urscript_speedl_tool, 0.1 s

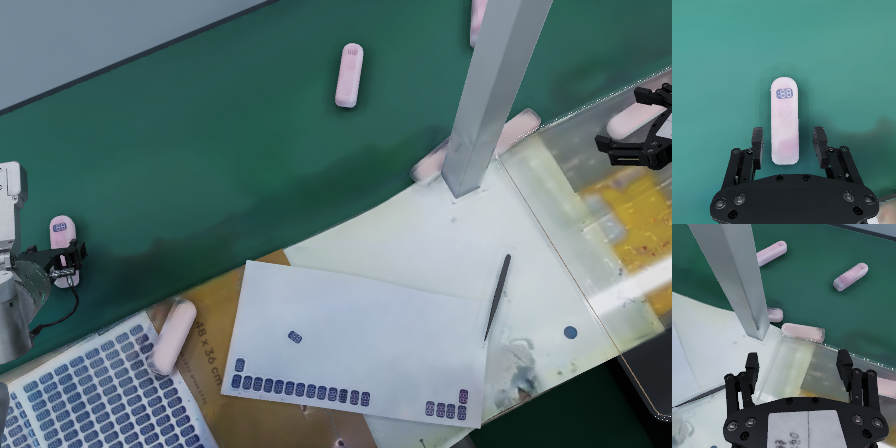R 321 816 426, -62 58 53, 65 0 76, 70. L -356 990 333, -10 82 56, 98 0 18, 45. Camera 1049, 0 94 35, 100 0 0

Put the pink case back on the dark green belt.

speedl(in_tool([0.000, 0.000, 0.000, 0.00, 0.00, 0.00]), a=5) # right
rq_move(0) # right
speedl(in_tool([0.001, -0.005, -0.013, 0.00, 0.00, 0.00]), a=5) # left
rq_move(90) # left
